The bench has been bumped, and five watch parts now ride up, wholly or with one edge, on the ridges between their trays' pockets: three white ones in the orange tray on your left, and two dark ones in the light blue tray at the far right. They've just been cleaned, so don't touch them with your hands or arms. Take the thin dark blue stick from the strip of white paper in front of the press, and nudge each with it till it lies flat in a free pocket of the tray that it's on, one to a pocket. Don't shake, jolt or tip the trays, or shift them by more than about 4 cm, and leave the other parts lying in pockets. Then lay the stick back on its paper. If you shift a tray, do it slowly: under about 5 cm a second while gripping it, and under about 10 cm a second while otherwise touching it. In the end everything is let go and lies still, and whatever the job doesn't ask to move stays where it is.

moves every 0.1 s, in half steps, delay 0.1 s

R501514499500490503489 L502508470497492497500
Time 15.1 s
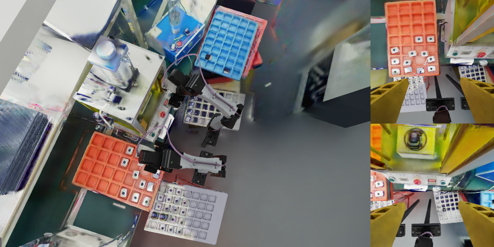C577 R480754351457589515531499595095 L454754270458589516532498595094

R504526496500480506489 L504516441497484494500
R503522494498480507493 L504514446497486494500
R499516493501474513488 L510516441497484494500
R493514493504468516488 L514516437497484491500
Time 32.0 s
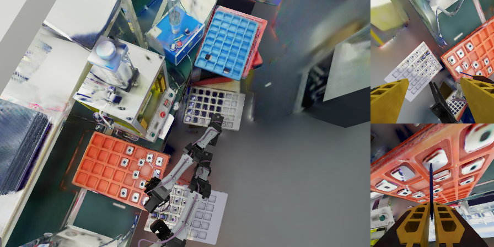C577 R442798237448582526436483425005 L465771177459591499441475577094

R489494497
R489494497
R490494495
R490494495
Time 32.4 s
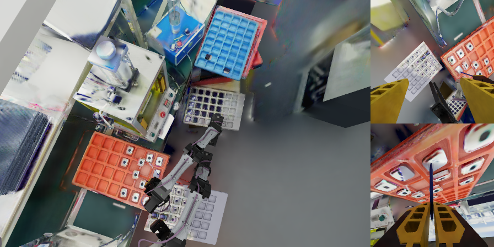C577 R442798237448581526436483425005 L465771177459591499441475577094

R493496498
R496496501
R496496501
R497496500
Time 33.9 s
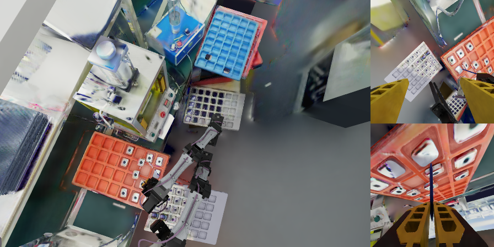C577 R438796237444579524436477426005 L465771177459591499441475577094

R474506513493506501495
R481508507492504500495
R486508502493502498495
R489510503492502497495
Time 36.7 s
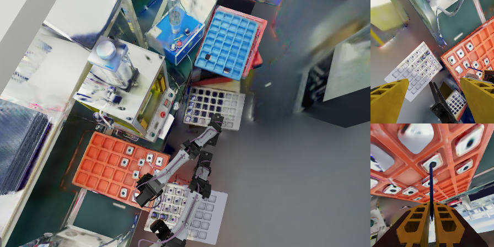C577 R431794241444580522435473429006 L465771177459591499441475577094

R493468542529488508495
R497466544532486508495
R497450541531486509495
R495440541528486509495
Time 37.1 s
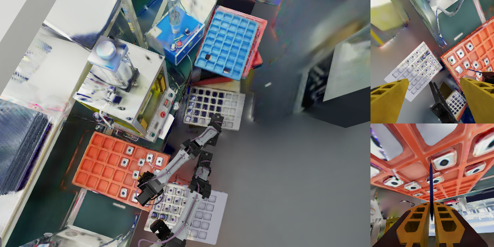C577 R432797246443577529440486421006 L465771177459591499441475577094

R495444544528488509495
R493454542521492508495
R490462539515498507495
R488462531508502509495
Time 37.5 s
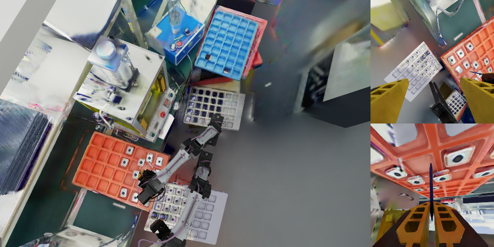C577 R432797249442574535446497416006 L465771177459591499441475577094

R489464527505504509495
R491470525504504507495
R492476524506504506495
R491482525506504506495
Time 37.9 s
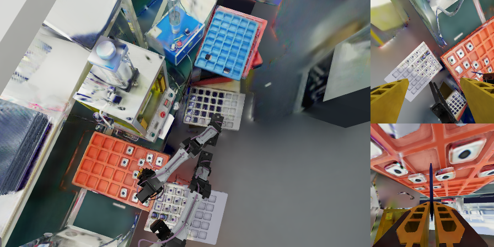C577 R430796251442573536445499416006 L465771177459591499441475577094

R492482524506504506495
R494482520504502504495
R497480517504502504495
R498480516504502504495
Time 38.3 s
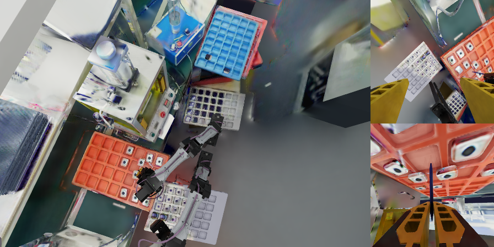C577 R430797253443573537445499417006 L465771177459591499441475577094

R498480516504502504495
R498480516504502504495
R500480514504502504495
R500480511
R501480507
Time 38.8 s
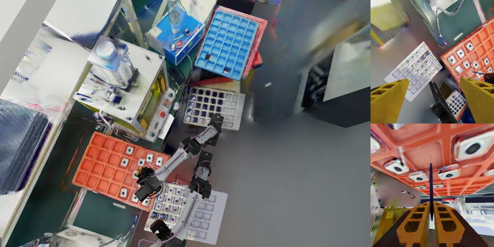C577 R429797254442572539444500417006 L465771177459591499441475577094

R501482504
R501484501
R501488501
R501494499
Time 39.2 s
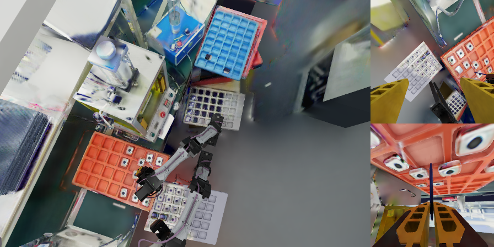C577 R429795254441571539444499417006 L465771177459591499441475577094

hold
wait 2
R498502504
R495500510501502499495
R494502517
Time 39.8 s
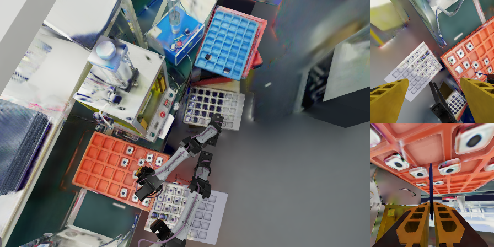C577 R429794255441571539444499417006 L465771177459591499441475577094

R492500521504504499495
R492500524503506500495
R492500527503506497495
R491500528503506497495
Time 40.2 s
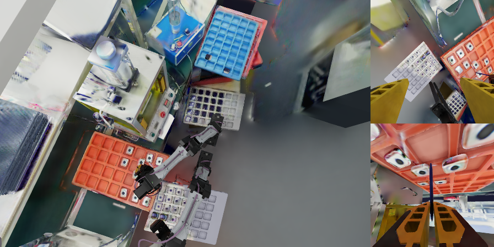C577 R428794258442571541442500418006 L465771177459591499441475577094

R491502531501508499495
R489502529501508499495
R489502527501508499495
R491502528501508499495
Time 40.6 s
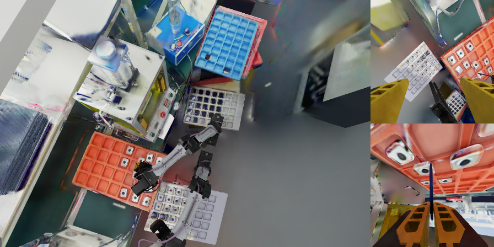C577 R426794263445571544439502421006 L465771177459591499441475577094

R489500529501508499495
R488502528500508500495
R488502528500508500495
R488502525500508500495
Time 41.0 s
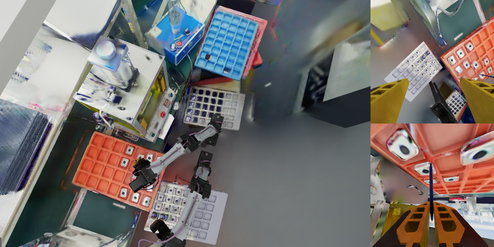C577 R425794267447571547436504423006 L465771177459591499441475577094

R491502522499506499495
R491502520
R491502517497504500495
R493502515499504499495
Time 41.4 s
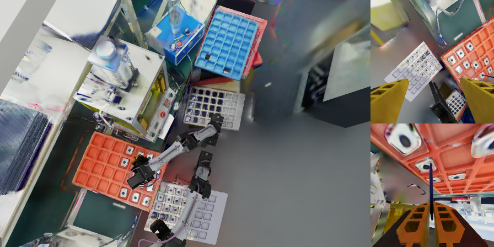C577 R424794271449571549434504425006 L465772177459591499441475577094

R494502514499504499495
R495502510
R497502506
hold
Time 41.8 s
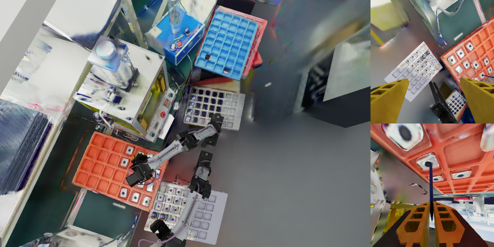C577 R423794274451571550432505426006 L465772177459591499441475577094

hold
hold
hold
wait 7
R501478499496500504495
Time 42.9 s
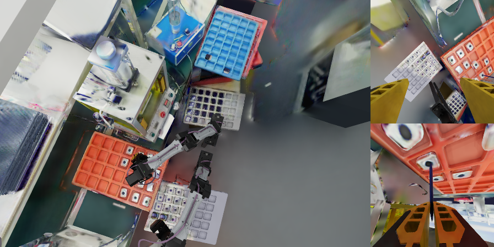C577 R423795274451572550432505427006 L465772177459591499441475577094

R503454500493500510495
R506424497488498514495
R510402496487498518495
R509428466485490517495
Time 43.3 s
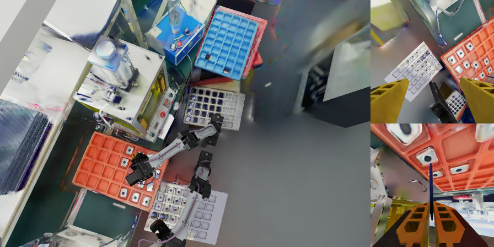C577 R423788274448571547432499426006 L465772177459591499441475577094

R506462434487484512495
R502492426490484510495
R501512405490482510495
R499518400488482511495
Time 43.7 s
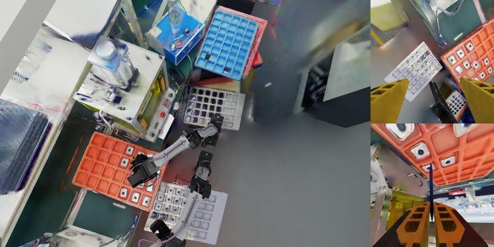C577 R425780269441570540437490423006 L465772177459591499441475577094

R494522412488486511495
R495528408490486512495
R497536404490486512495
R497542412493488510495
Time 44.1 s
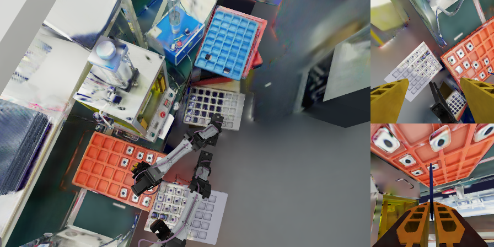C577 R426779256433568530444481419006 L465772177459591499441475577094

R501556414496490507495
R498564422497492506495
R496566429497494506495
R496558440497496506495
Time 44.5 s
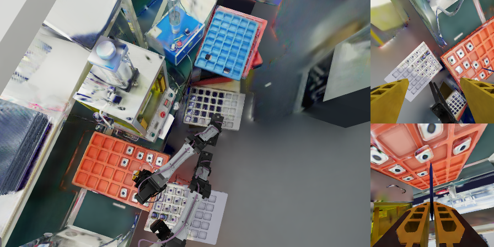C577 R427781245429566523451476416006 L465772177459591499441475577094

R494560462500500503495
R489562477503502500495
R488566487506504497495
R487568493507504496495
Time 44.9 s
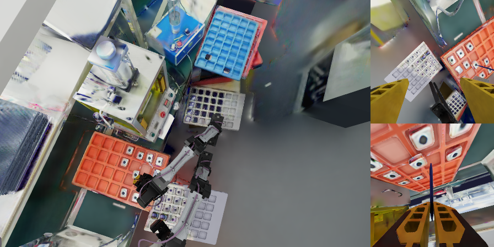C577 R427784241427566520453474415006 L465772177459591499441475577094

R489566494507504496495
R490560493506504497495
R490560493506504497495
R489560494507504499495
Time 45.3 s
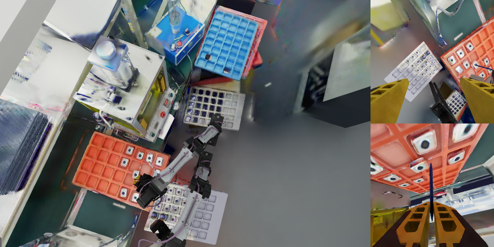C577 R427787240428566521453476415006 L465772177459591499441475577094

R492558494507504499495
R492552494507504499495
R493546496506504500495
R493544496506504500495
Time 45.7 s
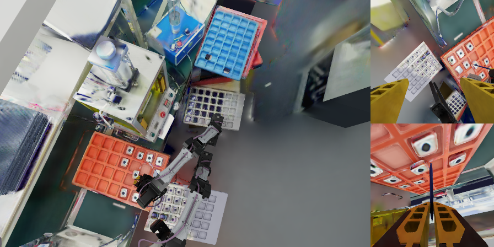C577 R427789240429567522453477415006 L465772177459591499441475577094

R492542497506504500495
R493542496506504500495
R493538496504504499495
R496524498
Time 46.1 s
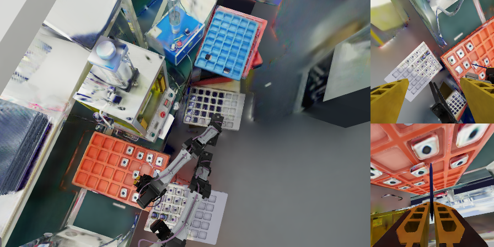C577 R426794240430567524452480415006 L465772177459591499441475577094

R497506500
R499488499
R500488497
R499488499
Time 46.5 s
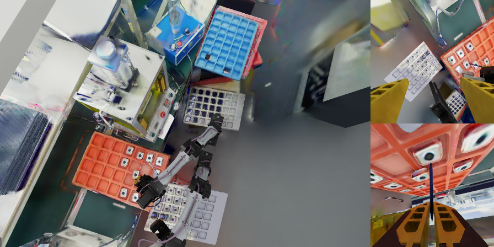C577 R426796240430567525451480415006 L465772177459591499441475577094

R499488499
R499490499
R501492499
R501494501
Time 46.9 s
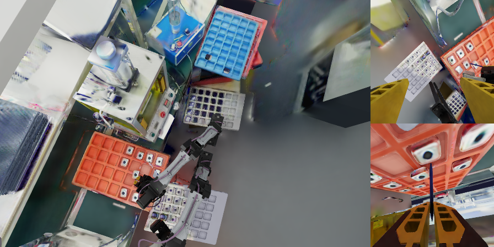C577 R425795240430567525451479415006 L465772177459591499441475577094

R501496501
R501496501
R498494507501502501495
R495494513
R492494518503504503495
R489494527504506502495
R488494534504508502495
R488496536506508500495
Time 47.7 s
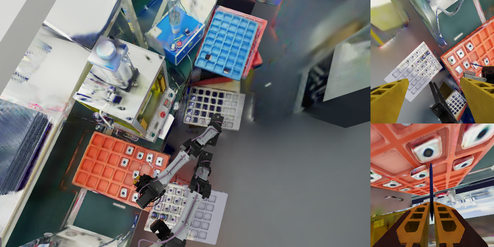C577 R425795241429566526450480416006 L465772177459591499441475577094

R489496538506508500495
R492498535504508499495
R492498535506508497495
R491498537506508497495
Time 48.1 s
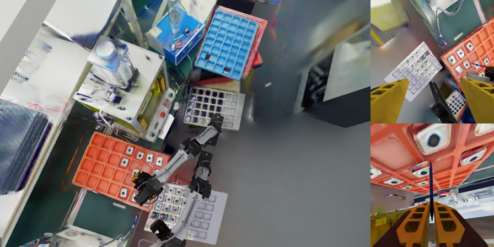C577 R423795245430565530447481417006 L465772177459591499441475577094

R491498537506508497495
R489500535504508499495
R491502534504506499495
R492502529504506499495
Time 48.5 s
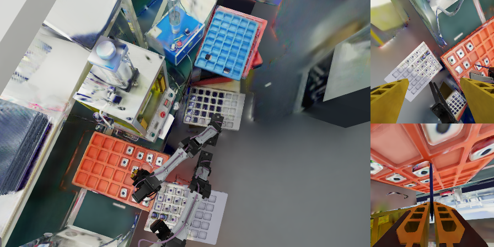C577 R421794250432566533444483419006 L465772177459591499441475577094

R494502528504506499495
R495502527504504499495
R495504527504504499495
R496502528506504497495
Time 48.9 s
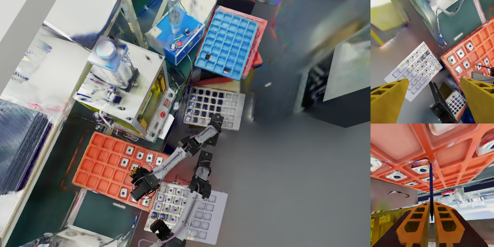C577 R420794253433565535442483420006 L465772177459591499441475577094

R498502524504504499495
R500500517
R501502513
R503502511
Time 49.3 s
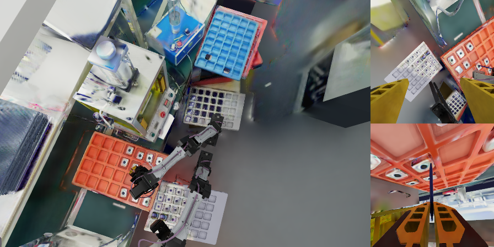C577 R419794255433565536441484421006 L465772177459591499441475577094

R503502511
R503502511
R504500510
R501498507
R501494504
R500494503
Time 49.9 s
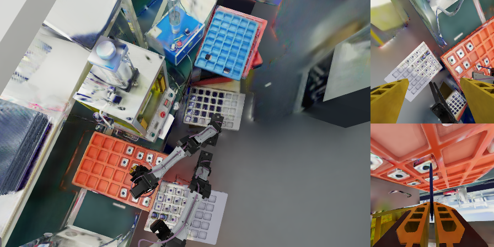C577 R419795256434565538440485421006 L465772177459591499441475577094

R501494501
R500494500
R501494499
R501494499
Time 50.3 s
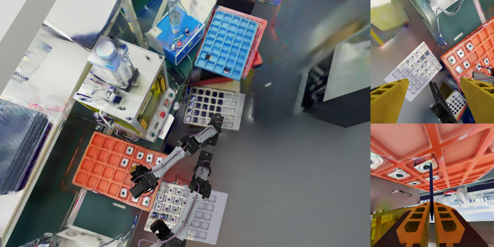C577 R419795256434565538440485421006 L465772177459591499441475577094

R501494499
hold
hold
hold
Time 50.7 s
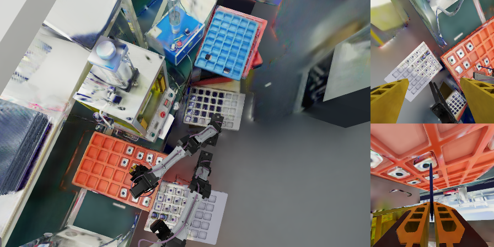C577 R419794256434565538440485421006 L465772177459591499441475577094

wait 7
R503472506494500503495
R508442514490502507495
R519432537486506502495
R525432559483508500495
R529446574483512494495
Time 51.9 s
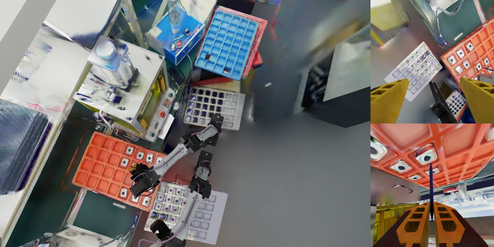C577 R421787259433565536440482422006 L465772177459591499441475577094

R536472579483514488495
R542492573483514485495
R548504571483514483495
R536508546486510485495
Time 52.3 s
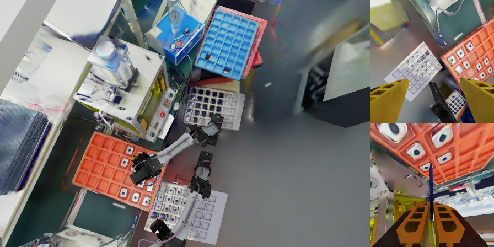C577 R427779273438569537434479428006 L465772177459591499441475577094

R537506545485512487495
R544508549483512488495
R556512562483514483495
R543506548485512487495
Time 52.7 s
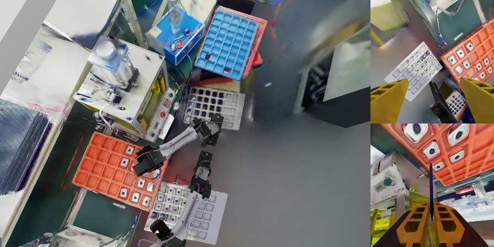C577 R434779282445575537428480433006 L465772177459591499441475577094

R543504545485514490495
R550514544483516488495
R564522555483518483495
R547516544485514487495
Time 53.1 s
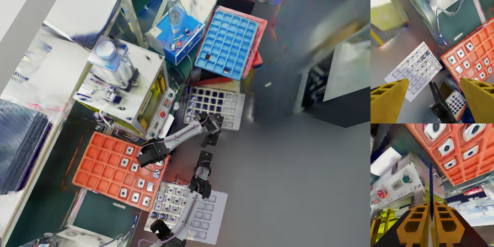C577 R441778291451580536423481439006 L465772177459591499441475577094

R548514542486516488495
R553518541485516487495
R565526551485520484495
R551520540486516485495
